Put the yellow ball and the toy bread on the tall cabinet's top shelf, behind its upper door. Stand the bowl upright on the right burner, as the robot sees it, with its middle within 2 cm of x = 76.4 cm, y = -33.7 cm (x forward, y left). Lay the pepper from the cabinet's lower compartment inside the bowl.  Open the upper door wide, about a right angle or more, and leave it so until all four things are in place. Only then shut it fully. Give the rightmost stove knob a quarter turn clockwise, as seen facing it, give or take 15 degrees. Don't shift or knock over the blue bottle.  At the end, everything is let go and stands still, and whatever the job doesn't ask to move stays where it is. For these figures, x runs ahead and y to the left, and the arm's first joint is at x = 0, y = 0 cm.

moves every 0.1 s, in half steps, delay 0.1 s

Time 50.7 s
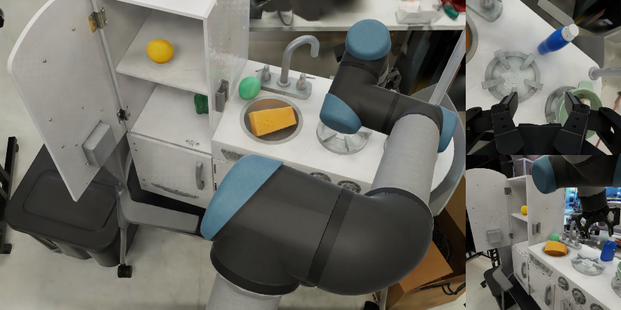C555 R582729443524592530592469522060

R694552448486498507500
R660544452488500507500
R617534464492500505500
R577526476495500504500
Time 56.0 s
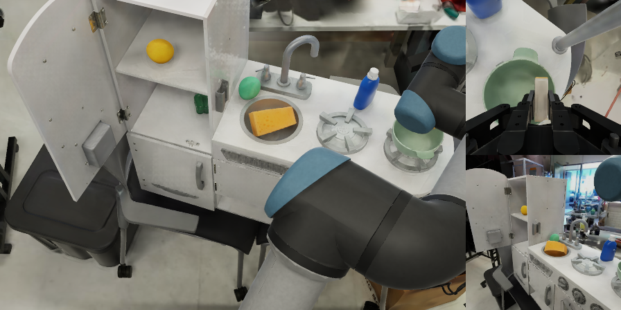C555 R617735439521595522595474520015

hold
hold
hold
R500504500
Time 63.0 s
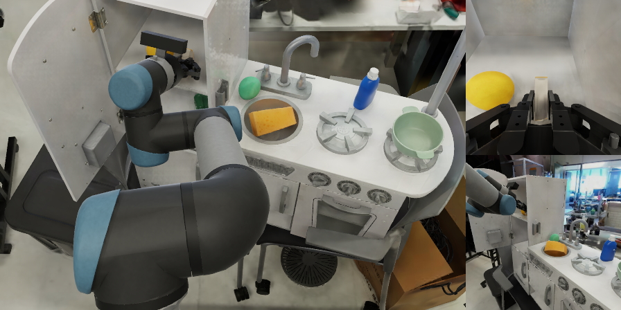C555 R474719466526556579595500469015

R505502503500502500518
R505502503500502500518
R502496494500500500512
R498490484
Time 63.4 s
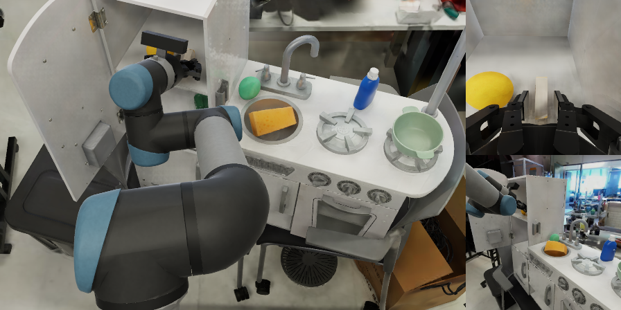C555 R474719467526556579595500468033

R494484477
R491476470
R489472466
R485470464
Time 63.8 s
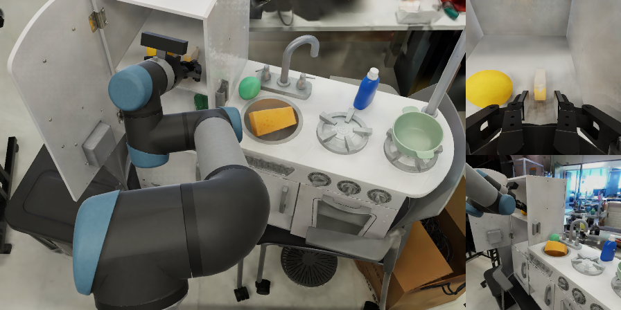C555 R474719465526556578595500468033

R485470461500500500531
R485468461500500500531
R485468461500500500531
R485468461500500500531
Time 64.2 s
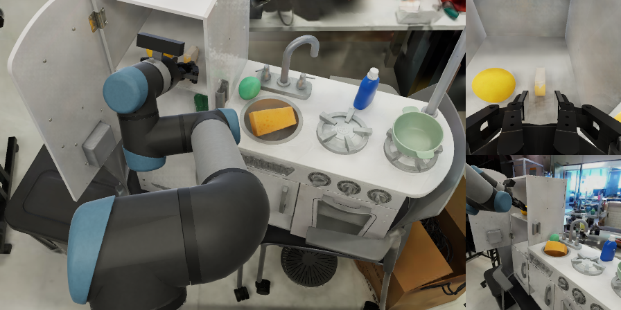C555 R473716461526556578595500468039

R486476470500500500519
R491482477
R493488486
R495490490
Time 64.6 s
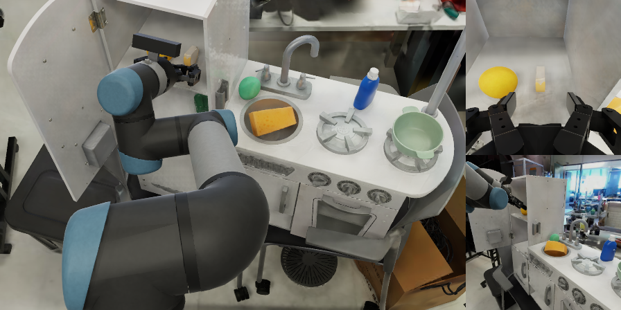C555 R472713458527556578595500468064

R495492492
R494494494
R496494495
R498496496
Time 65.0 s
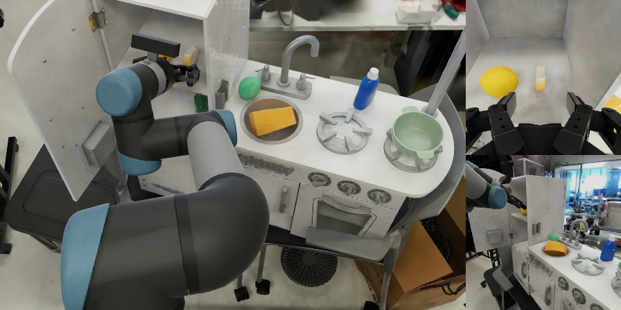C555 R472713457527556578595500468064

hold
hold
hold
hold
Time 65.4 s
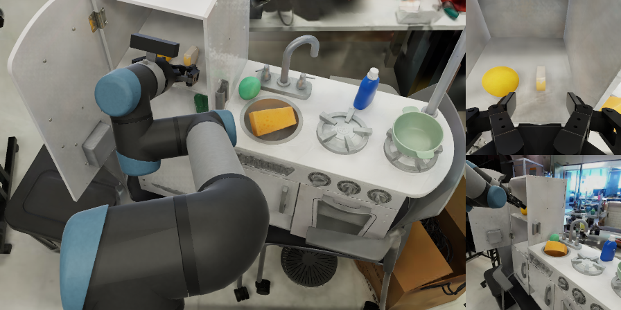C555 R471712456526556578595500468064

hold
R464538481501498498500
R394616428504494498500
R331688368507490497500
R347674376506490499500
R384634400506492499500
R406614406503494499500
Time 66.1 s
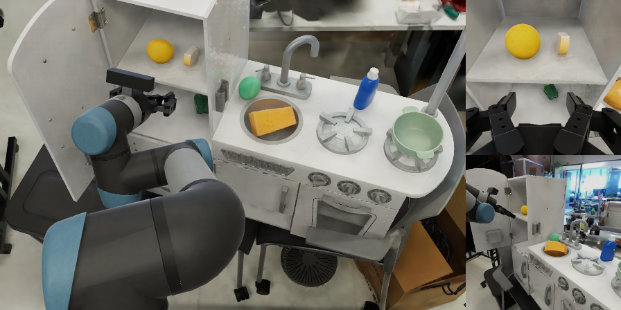C555 R456728446524554580596500471064

R440578435
R460556455
R477536473
R488522485
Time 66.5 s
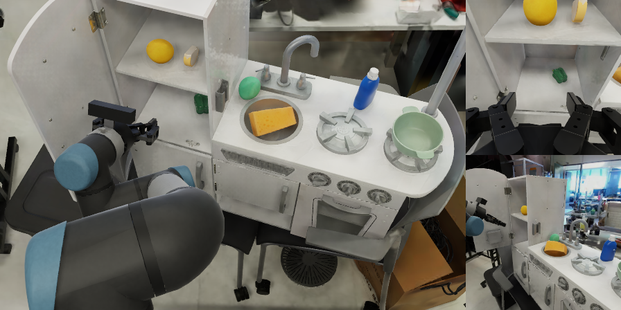C555 R447737437523553582596500473064

R495514492
R498512496
R499508497
R500506500
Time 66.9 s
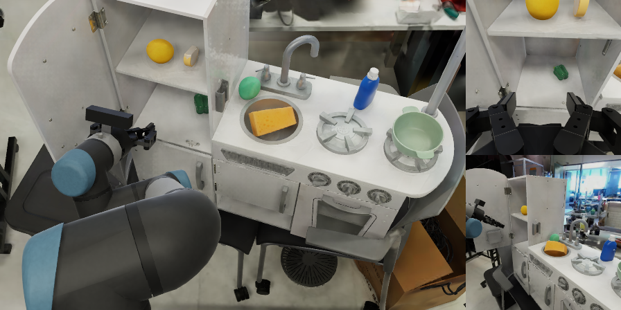C555 R446739436523553582596500473064

hold
hold
hold
hold
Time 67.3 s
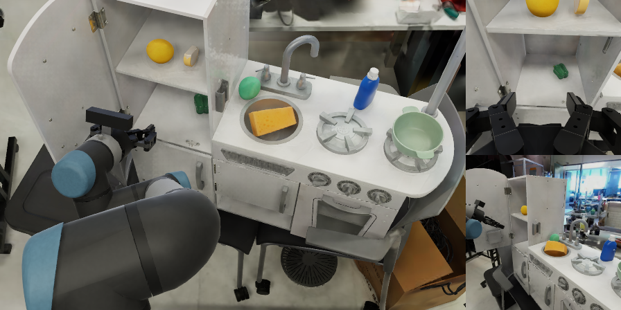C555 R446740436523554581596500473064

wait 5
R509512523501498498500
R534548580499496494500
R575602652498492489500
R623660714495488482500
R611642685495490485500
R642668693495488482500
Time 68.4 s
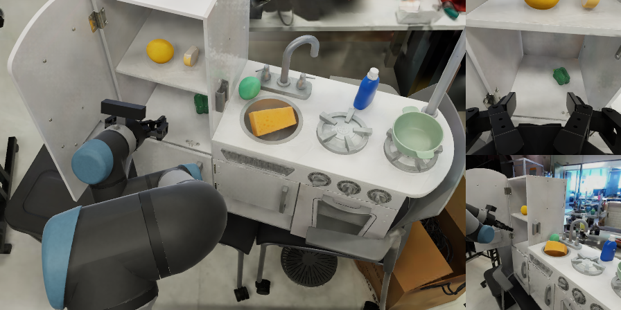C555 R453749451522553581597496476064

R610626636497492486500
R623636630497492486500
R609618604498492489500
R583590573498494492500
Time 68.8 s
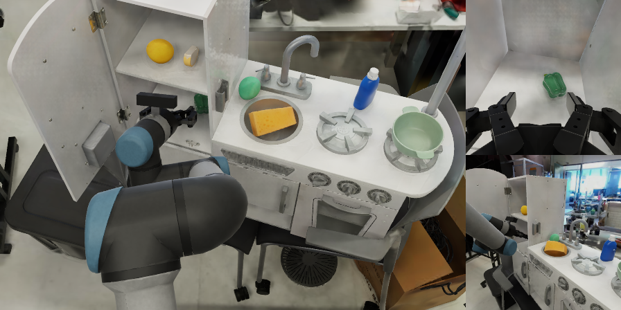C555 R468766470523553582597490480064

R556560546499496494500
R532534524
R515518510
R507510504
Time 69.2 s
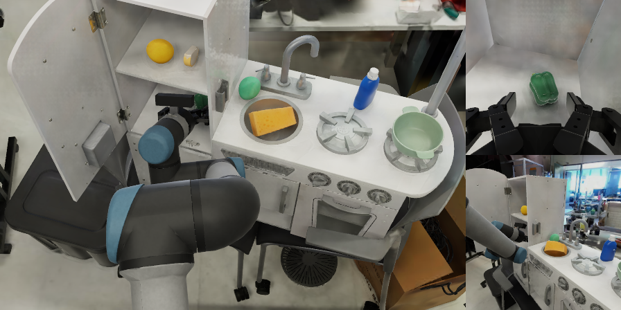C555 R476775477522553582597487482064

R503506502
R502506501
hold
hold
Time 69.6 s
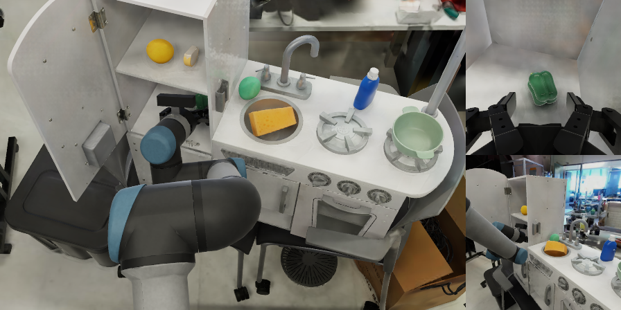C555 R476776478522553582597486482064

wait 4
R502504508
R505510518
R509516527
R510522533
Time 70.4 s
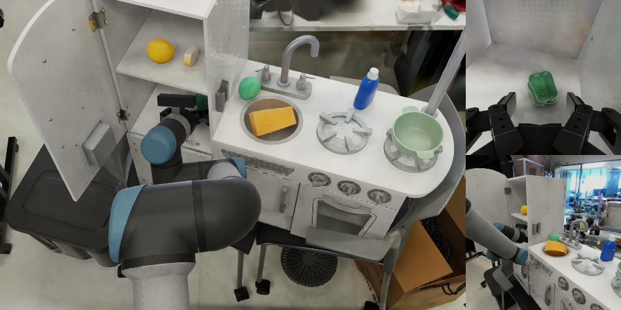C555 R476776478522553582597487482064

R510524535
R511524538
R510524535
R510524535
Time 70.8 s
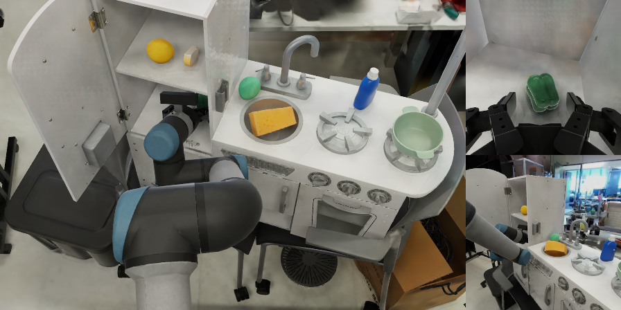C555 R478779483522553582597487482064

R509520527
R508518524
R509518523
R507516522
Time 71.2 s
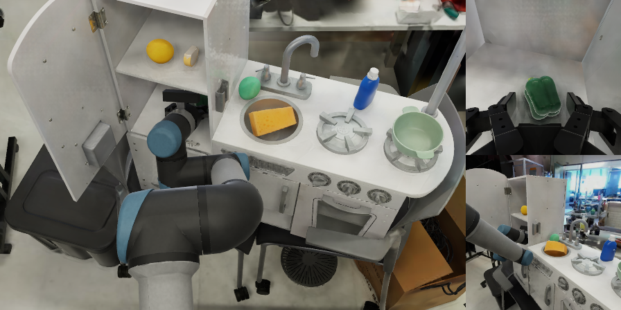C555 R479781486522553582597487482064

R505514518
R504510512
R503506507
R502504504500502500460
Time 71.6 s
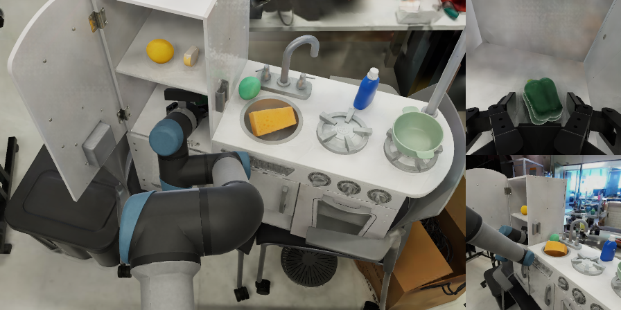C555 R479782489522553582597487482064

R502502501500502500460
R502502501500502500460
hold
R497498493500500500460
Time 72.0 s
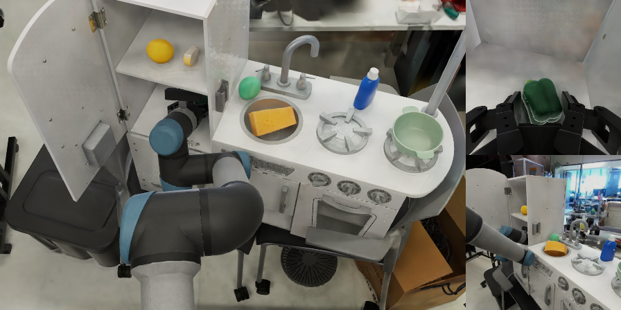C555 R480782489523553582597487481048

R493494486500500500460
R490488479500500500460
R486484474500500500460
R484480473
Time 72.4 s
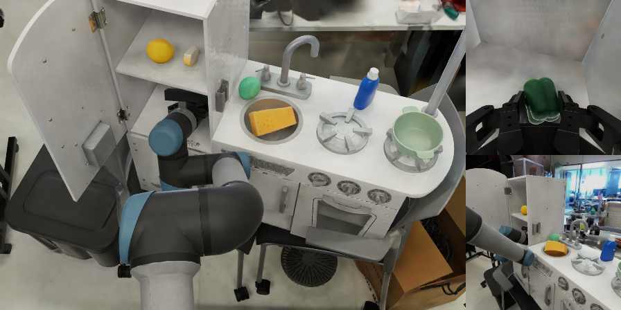C555 R479782488523553582597487481042

R483476472
R485476479
R488478485
R491482492
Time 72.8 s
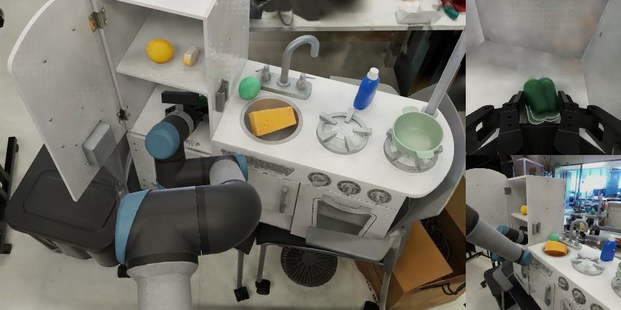C555 R478781485523553581597486481042

R493484496
R496486499
R496488499
R497490501
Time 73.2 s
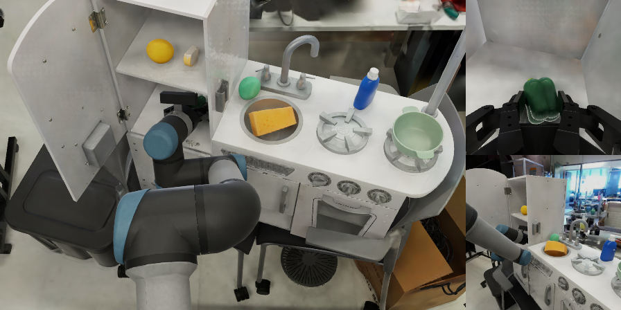C555 R477780484523553581597486481042

R499494502
hold
hold
hold
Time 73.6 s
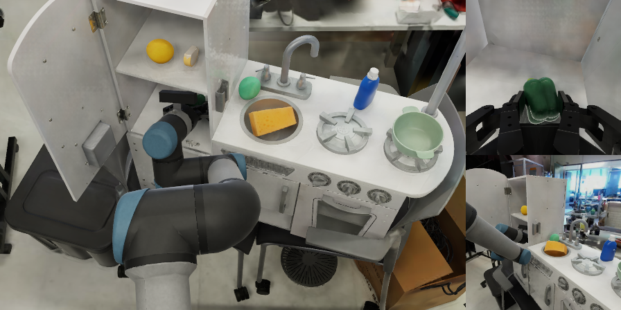C555 R477779484523553582597487481042

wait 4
R501504498
R501504498
R501506498
R498500489496502502490
R487488465495508508490
R473470425490516515490
R459446380489526521490
R450426331487536527490
R449412290488542530490
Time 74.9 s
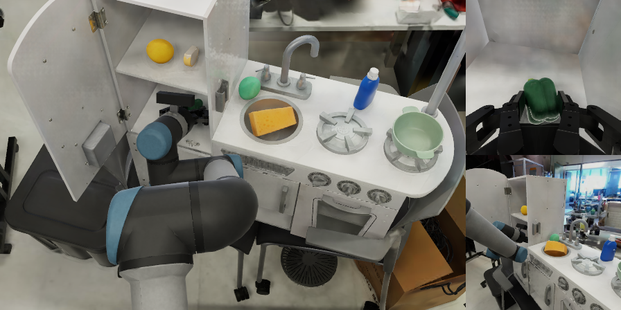C555 R475777479524556579597490477041

R455408261489546528490
R468426307491536521490
R478432307494534517490
R486442324496530514490
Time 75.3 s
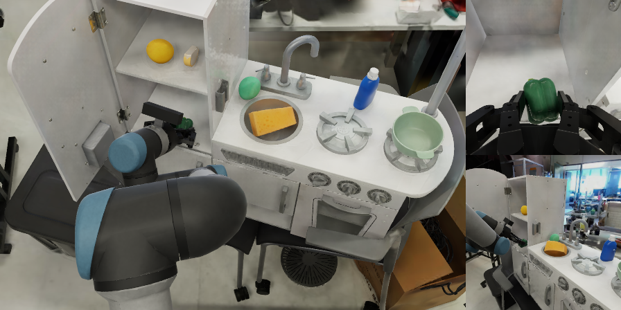C555 R469767452531564570592500460041

R492452351495524511490
R496464392497518508490
R499476432499510504490
R498486463501506503490
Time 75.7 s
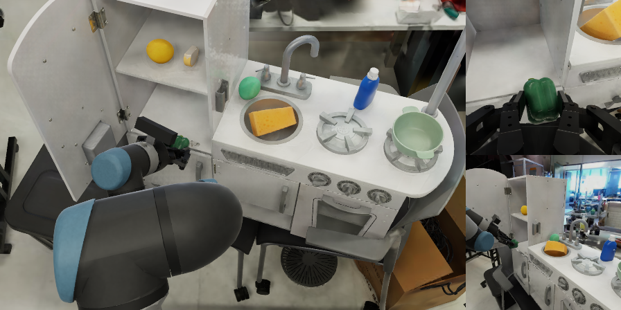C555 R468762435535567566587504450041

R499490480
R499492490
R499492494
R499494497
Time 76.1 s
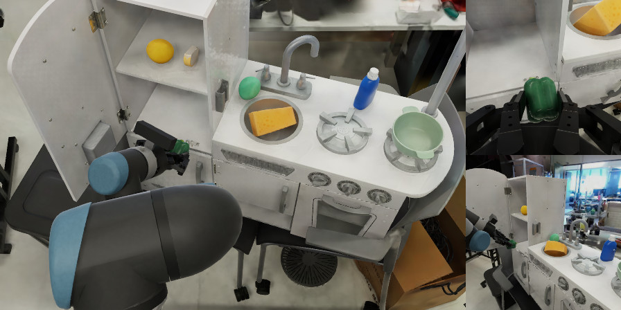C555 R468761431535567565586504449040

R498494499
hold
hold
hold
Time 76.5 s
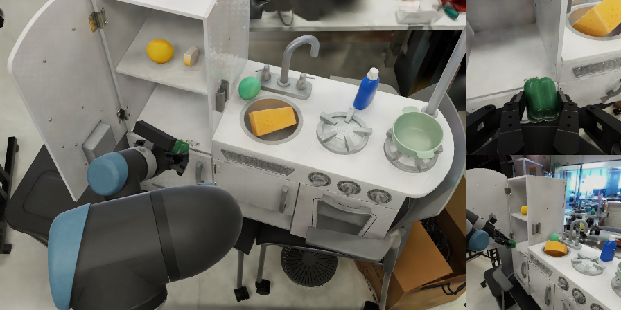C555 R468760431535567565586505449040

R526484505497502501490
R593440511494508501490
R683382509491516503490
R672390507491514503490
R736352489490520505490
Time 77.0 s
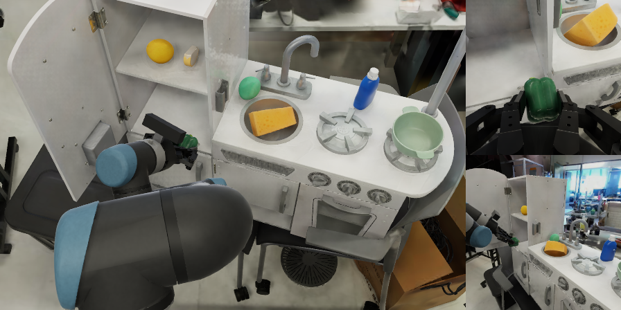C555 R473756432536568564585505447039

R683386486491516503490
R723364462490518505490
R671400466492514505490
R684392448491516506490
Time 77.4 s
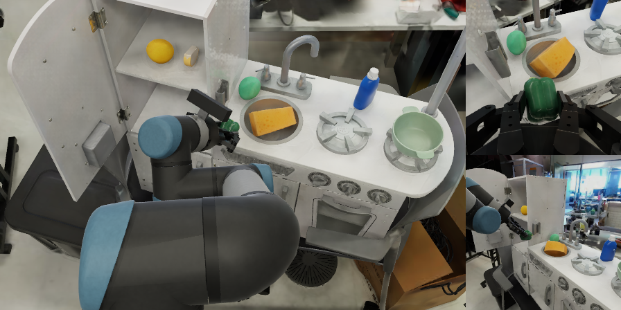C555 R501738431540571558580504440039

R658408448494514506490
R618432458495510504490
R579456470496508502490
R545478482
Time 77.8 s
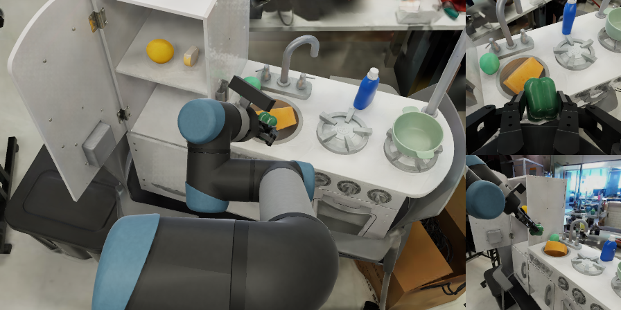C555 R520726425542573554576504435039

R523492491
R512498496
R507502497
R504504498
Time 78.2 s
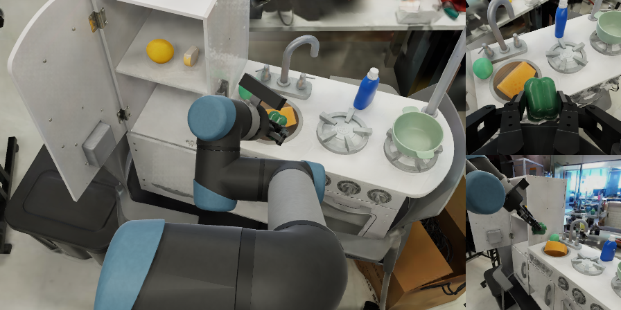C555 R524724424542574553575504434039

R503504499
hold
hold
hold
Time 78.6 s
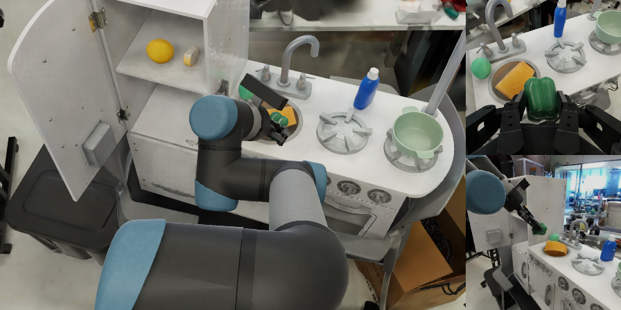C555 R524724423542574552575504434039

R518504509497500501490
R574512534491502503490
R657522559481506507490
R751532580472510513490
R724528567475510512490
R785534561472512517490
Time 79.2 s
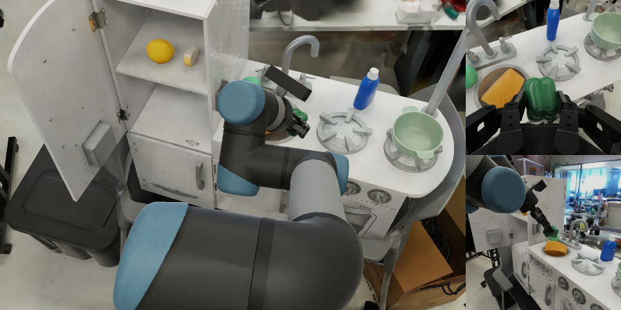C555 R540726429541578546574501432039

R718526539480510513490
R769530527478512519490
R707522516483508515490
R746524500482510520490
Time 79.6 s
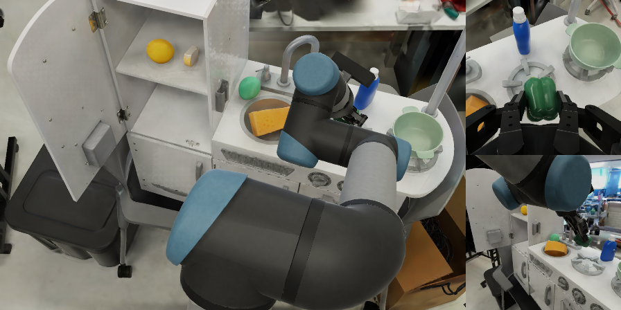C555 R566729435539584537571499430039

R750522486484510521490
R699518484489508517490
R665514481491508513490
R606510488495504508490
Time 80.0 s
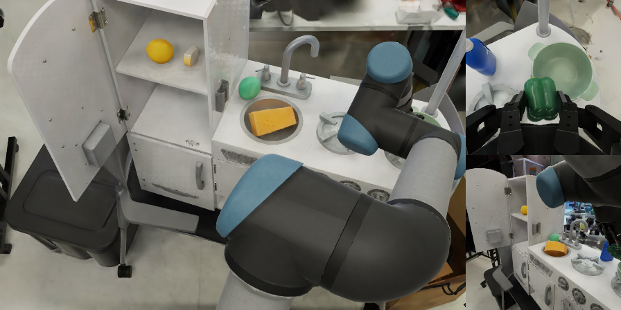C555 R597732434532590529568499427039

R565506492497502505490
R535504497
R517502499
R509502501
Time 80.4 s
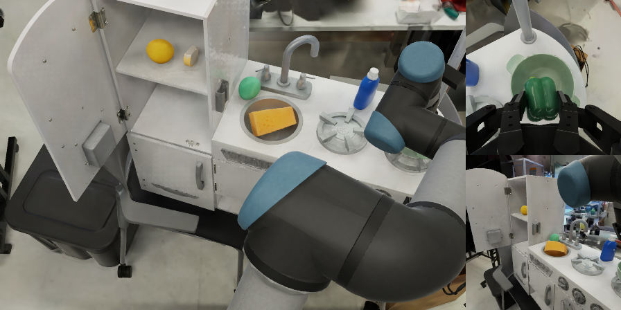C555 R607733433530591527567500426039

R503502502
hold
hold
hold
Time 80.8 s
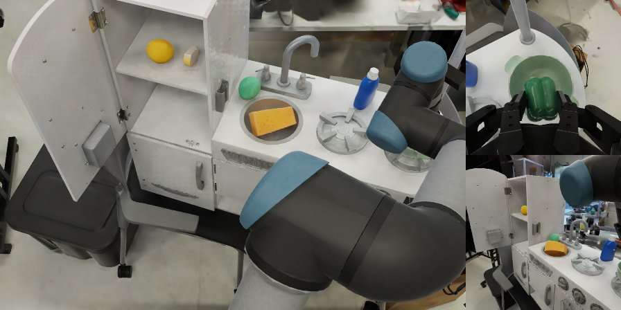C555 R607733433530592527567500426039

hold
R502510504
R506520506
R508530510
R511536512
R511538512
R513540513
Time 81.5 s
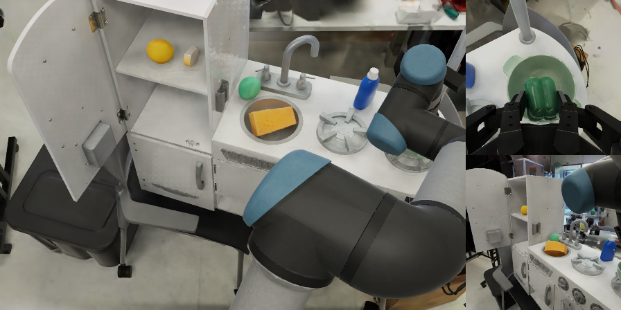C555 R608737434530592527567500426038

R511540512
R512540510
R512540510
R511538509
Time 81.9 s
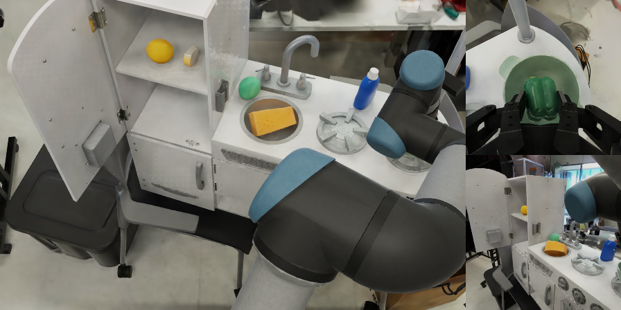C555 R609742435530592527567500426038

R511538509
R511538509
R509538508
R509538508
